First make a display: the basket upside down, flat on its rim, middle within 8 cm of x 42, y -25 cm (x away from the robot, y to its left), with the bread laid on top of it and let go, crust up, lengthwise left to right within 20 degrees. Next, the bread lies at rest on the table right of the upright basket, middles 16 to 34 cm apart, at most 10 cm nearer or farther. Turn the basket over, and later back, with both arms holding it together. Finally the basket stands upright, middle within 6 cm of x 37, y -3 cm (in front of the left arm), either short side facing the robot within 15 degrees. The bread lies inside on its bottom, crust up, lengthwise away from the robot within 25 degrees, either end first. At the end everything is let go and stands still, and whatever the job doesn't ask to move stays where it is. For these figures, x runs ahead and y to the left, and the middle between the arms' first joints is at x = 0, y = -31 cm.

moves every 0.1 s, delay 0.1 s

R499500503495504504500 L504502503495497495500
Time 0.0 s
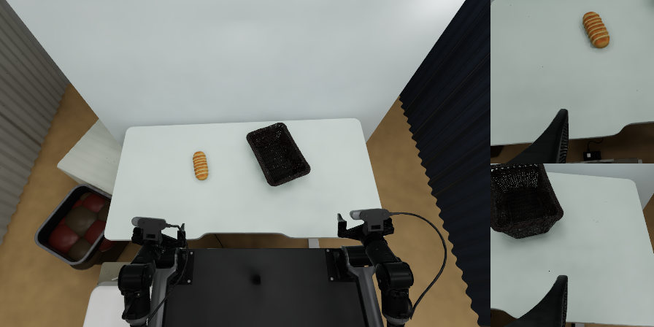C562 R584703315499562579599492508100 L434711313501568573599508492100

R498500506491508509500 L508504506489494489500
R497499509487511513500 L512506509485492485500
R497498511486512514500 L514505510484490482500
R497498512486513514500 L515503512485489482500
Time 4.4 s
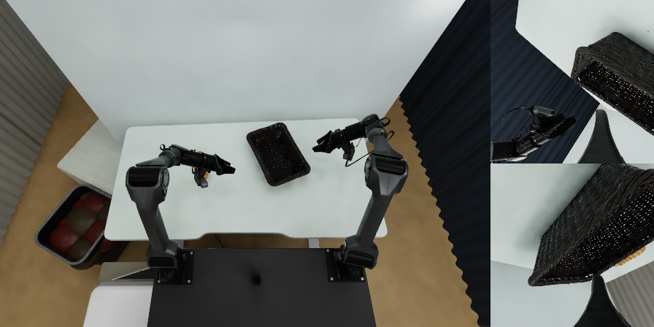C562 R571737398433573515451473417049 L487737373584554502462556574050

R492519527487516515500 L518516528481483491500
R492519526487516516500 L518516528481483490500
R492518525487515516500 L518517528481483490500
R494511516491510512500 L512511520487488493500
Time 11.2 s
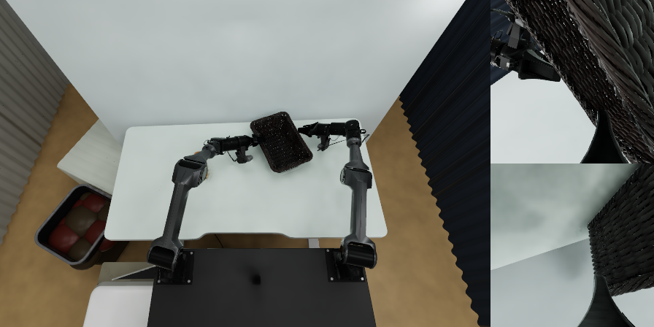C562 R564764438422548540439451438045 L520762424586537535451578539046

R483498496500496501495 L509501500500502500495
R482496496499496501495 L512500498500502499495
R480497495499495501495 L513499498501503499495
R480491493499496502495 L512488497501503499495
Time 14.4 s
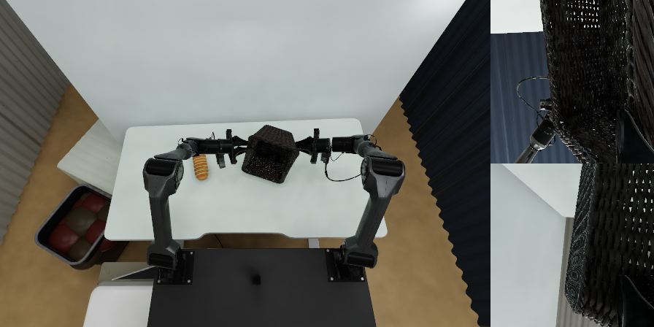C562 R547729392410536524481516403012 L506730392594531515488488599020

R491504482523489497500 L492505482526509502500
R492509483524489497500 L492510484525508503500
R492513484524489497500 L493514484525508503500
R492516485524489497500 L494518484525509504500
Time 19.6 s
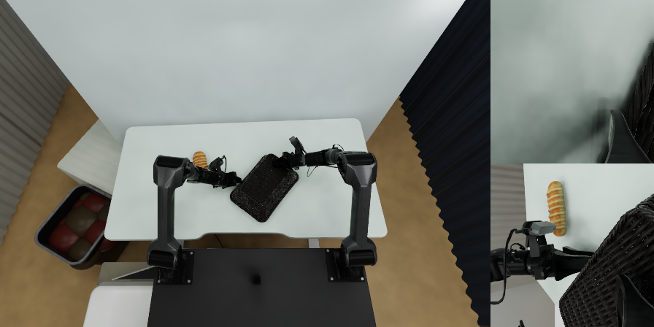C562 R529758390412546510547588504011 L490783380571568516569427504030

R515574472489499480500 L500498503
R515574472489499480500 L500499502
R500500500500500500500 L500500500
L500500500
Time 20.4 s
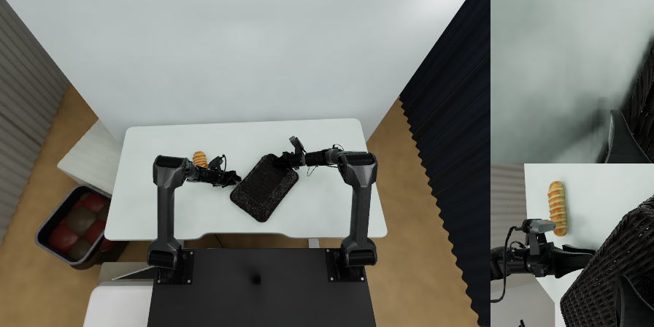C562 R529757390412546510547588504013 L489782381571568517569427504030

R507505488497497493500 L499499499500500500514
R512496481496494490500 L497497499500500500513
R514492476495490486500 L486490500498500499535
R514490475495487484500 L476483500496500499529
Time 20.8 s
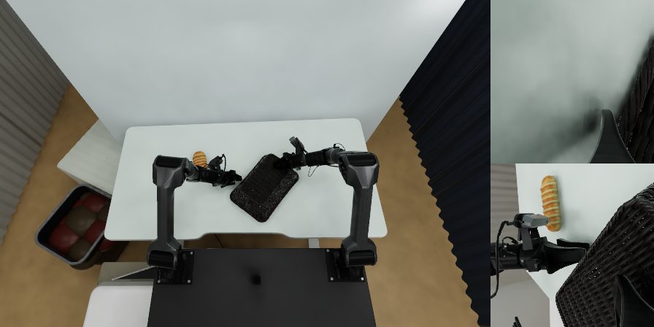C562 R530757387415552507553585504014 L489781381571568517569427504048

R513489476496486483500 L478482499488502498516
R511487477497485484500 L485484499482504496500
R509487478499485484540 L499488500477504498500
R508488477500484484540 L509492500474505500500
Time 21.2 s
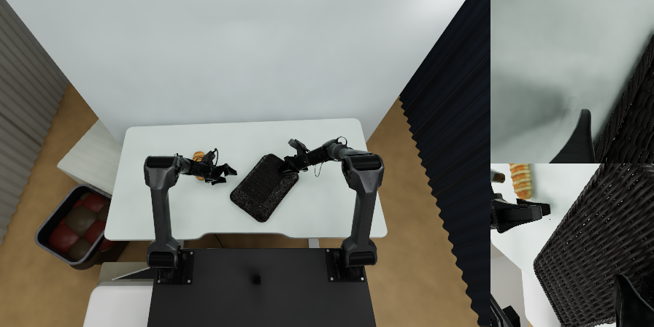C562 R536756379427568492567573508021 L481776383572569510568428511070

R508489475501484484540 L513498499473503505500
R509491475502484484522 L515503496473502509500
R510495473503484483510 L516504495475500513500
R510497472503485484500 L515505496477498515500
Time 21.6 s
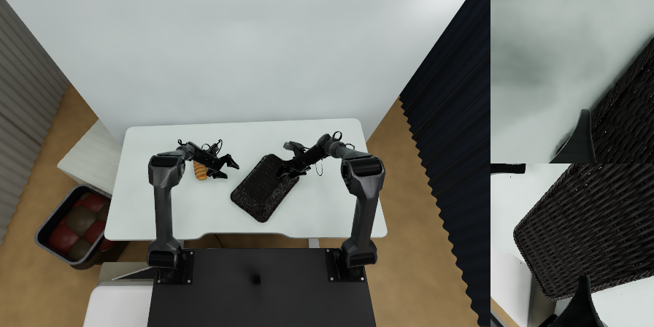C562 R538753372443580482577560522069 L484773386567573491573437527070

R510499474505485484500 L514506496479496517500
R509501475506485485500 L513506497481495519500
R509505477508485485500 L512507497484493520500
R508509478509485486500 L511507497487491521500
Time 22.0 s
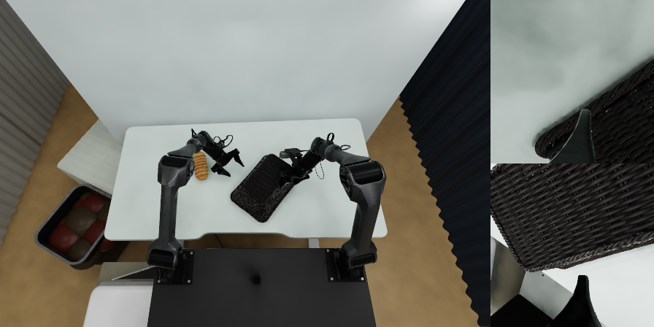C562 R541754364461590479581544538070 L488773388553582479581458541070

R507513482510485487500 L511507497490489521500
R506516485510485487500 L510507498492488522500
R504519489511485489500 L510507498494486521500
R503520492512484489500 L509507499496485521500
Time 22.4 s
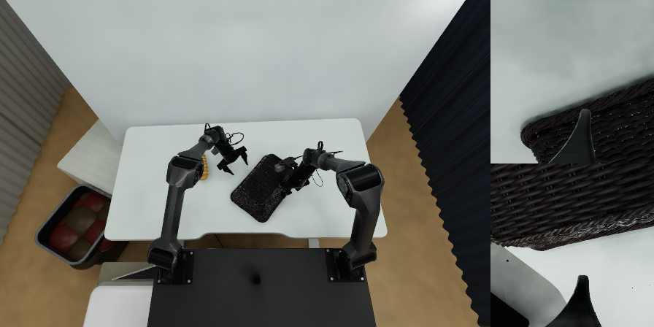C562 R543758357476595482579530554070 L491773389538590478583478552070

R502520495513484491500 L508507499498485520500
R501519497513485493500 L507508498500486518500
R500515499510489495500 L505508497500489513500
R500513500507492496500 L503508497500491510500
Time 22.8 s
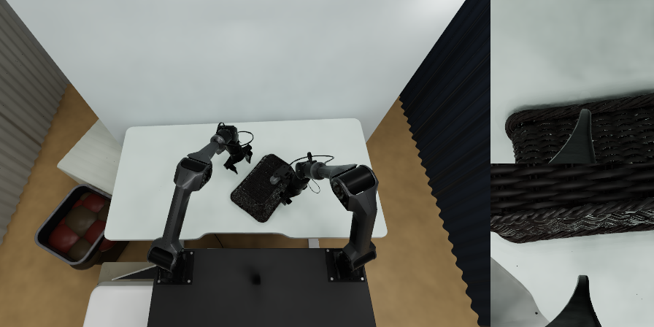C562 R543766355490599494569512572070 L493773390519597483575497566070

R500512500504495497500 L503507498500493507500
R500511499503496498500 L503507498501494506500
R500511498502496498500 L503507498501495505500
R500510498502496498500 L504507498501495505500
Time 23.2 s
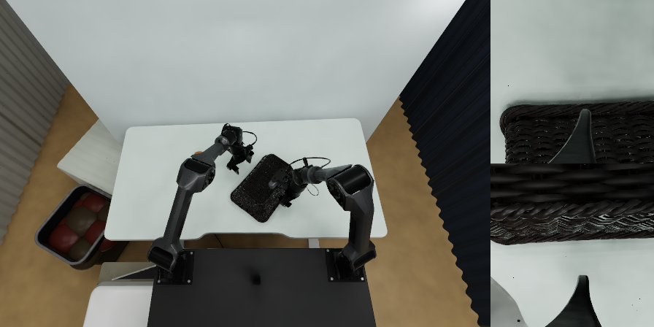C562 R543770355493600499564505576070 L494773391513598486569502572070

R500510498502496498500 L504507498501496505500
R500509498502496499500 L504507499501496504500
R500507498 L504507499501497503500
R500504499 L503507498
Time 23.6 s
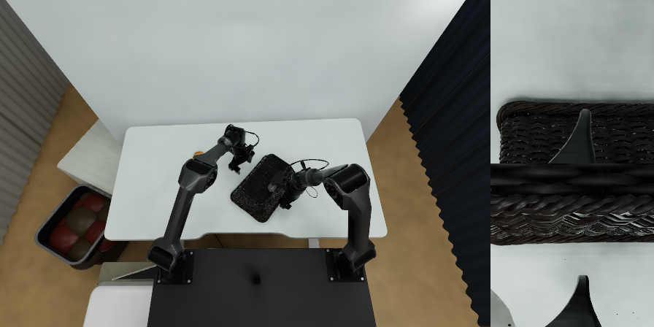C562 R543773355494600502562502579070 L494773391509599488566504575070

R500502499 L503507498
R500501498 L502507498
L502507498
R500501498 L502506498
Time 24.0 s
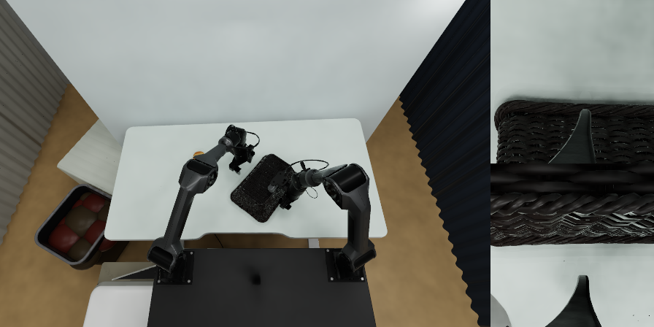C562 R543773355494600502561502579070 L494773391508599488565504576070

L501504498
L501502499
hold
hold
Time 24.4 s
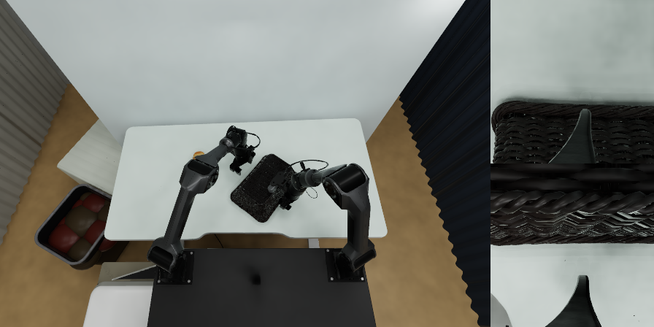C562 R543773354494600502561502579070 L495774390508599488565504576070

hold
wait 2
R497499504500501501500 L504505498499500500500
R493499509501502502500 L508511496499501501500
R490504512 L510515494
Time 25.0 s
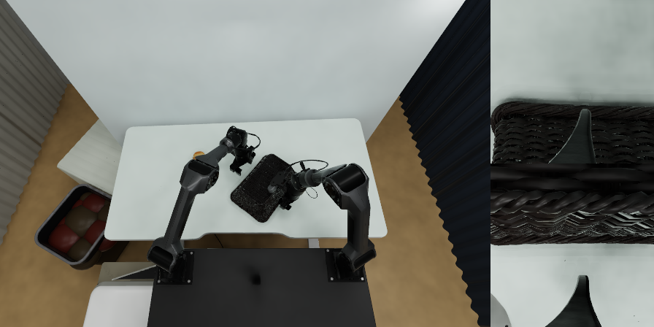C562 R543773355494600502561502580070 L495775390507599488565505576070

R488509512 L511516492
R488507511 L512510492
R487503511 L511505492
R489499517501497501500 L505503492499495500500
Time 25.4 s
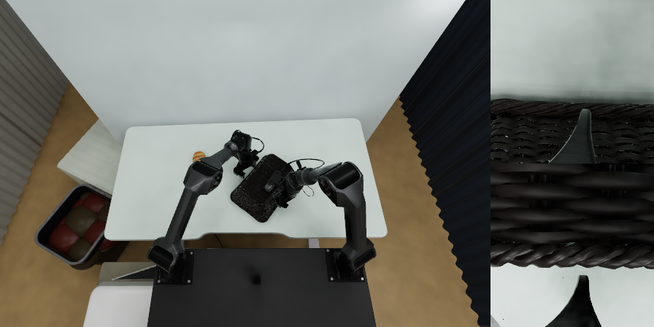C562 R540776358493600503560502580070 L499779388507599487566505575070

R492498522501493501500 L499502494499491500500
R496499528500486501500 L491500499500484500500
R499498536501481501500 L487498502500479499500
R498496543502477502500 L487497503500476499500
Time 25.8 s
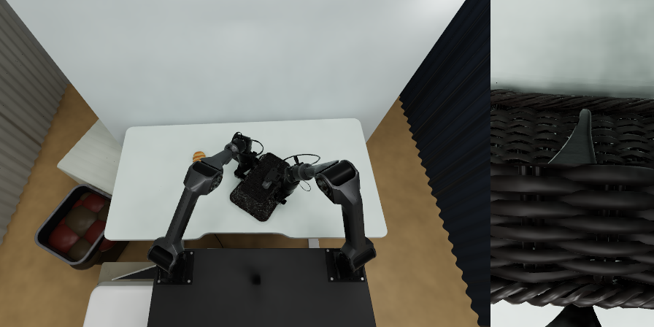C562 R538777363493600499552504586070 L498781386506599488557507582070

R497495544502477502500 L487496502500475499500
R496495544502476502500 L490496501500475499500
R495496543502476502500 L492496501501474498500
R493496543502475502500 L494496501501474498500
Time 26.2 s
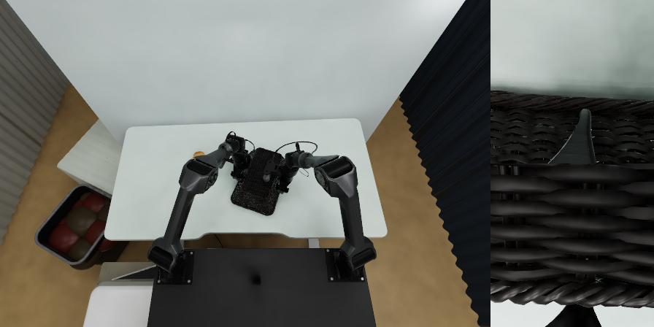C562 R538777374493600497531505595070 L493781387507599490537507593070

R493496543502475502500 L495496501501474498500
R493496534501480501500 L498495500501480498500
R493496524501485501500 L500495500501485498500
R499494513501492501500 L498492501501492498500
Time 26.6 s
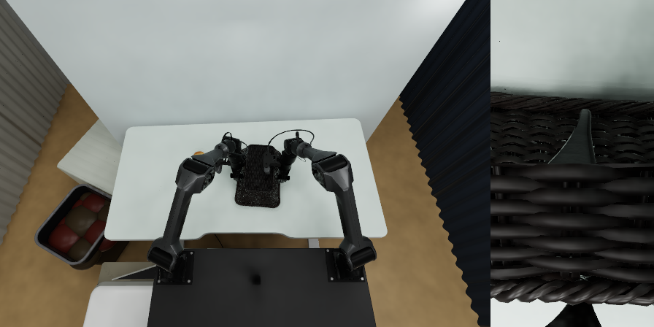C562 R537777388492600496504505600070 L490781387509599493509506599070

R504491507501496501500 L495490501501496498500
R512488504 L488486501
R518484503 L481483501
R516484502498507504500 L484485500499506496500
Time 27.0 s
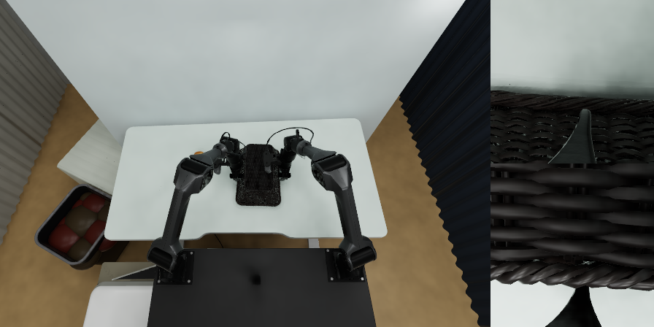C562 R537777390492600495497505600070 L489780387510599494505506600070

R511485499494514507500 L489489499498514494500
R505488497491519509500 L494493496497520491500
R502489496490521509500 L496494493497522490500
R501489497490522509500 L497494492497523489500
